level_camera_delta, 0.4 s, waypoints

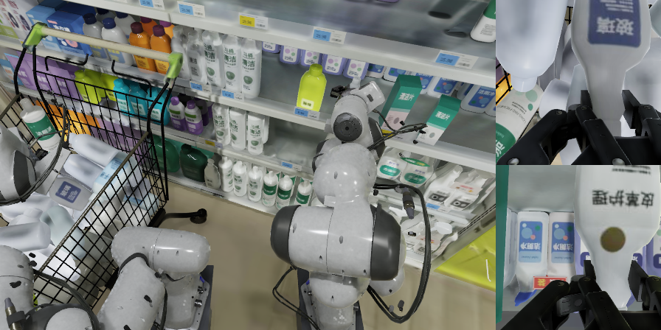R 350 684 823, 32 37 87, -94 1 34, 38. L -636 801 547, -24 92 31, -30 23 -93, 37. Camera 1141, 0 80 60, 100 0 0

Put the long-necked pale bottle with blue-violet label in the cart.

R500500500500500500528 L501504502501500500463
